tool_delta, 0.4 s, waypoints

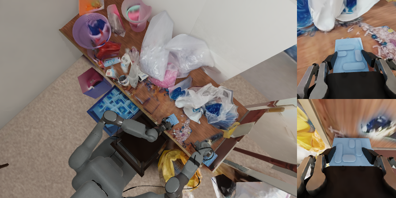R 502 1382 -294, 37 86 -35, 69 0 72, 83. L 216 1417 1, 61 71 36, 51 0 -86, 73. Camera 1436, 1 99 15, 100 -1 0

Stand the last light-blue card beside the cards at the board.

R516500478500503501512 L509493482500500500521
